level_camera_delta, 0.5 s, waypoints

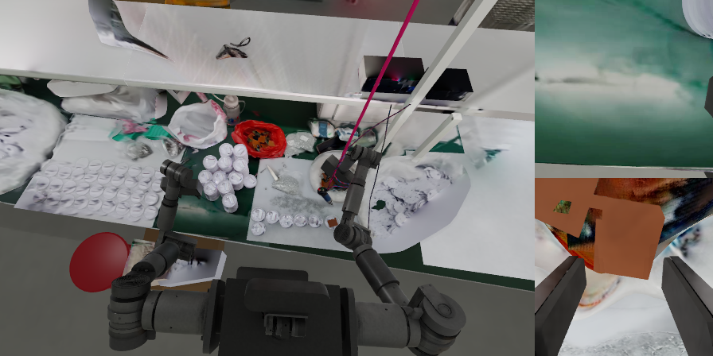R 308 1239 518, -13 99 -3, 68 7 -73, 36. L -344 1194 434, 2 100 0, 100 -2 -7, 80. Camera 1289, 1 92 40, 100 -1 0

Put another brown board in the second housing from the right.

R496516499496515493499 L500500500
